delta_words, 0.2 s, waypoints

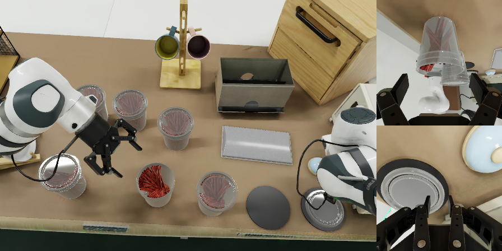R 481 833 273, 24 94 -23, 69 1 73, 35. L -129 704 314, 63 70 -34, 49 -1 87, 88. Camera 857, 3 85 53, 100 -4 0

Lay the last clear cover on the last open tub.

R right 1 down 5 away 1 tipnear 1 cw 1 close 35 L right 0 tipaway 0 open 1
